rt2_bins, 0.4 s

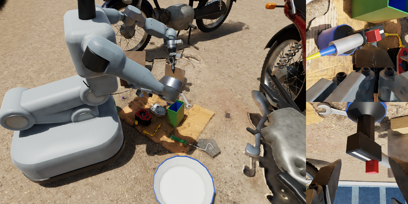R 418 74 207, 78 20 -60, -29 96 -6, 55. L 539 177 259, -17 -69 -70, -65 -45 61, 0. Camera -20 -871 1109, 24 66 -71, 94 -35 0

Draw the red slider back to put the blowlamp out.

0 128 131 113 138 125 117 116 128 128 128 128 128 128 255
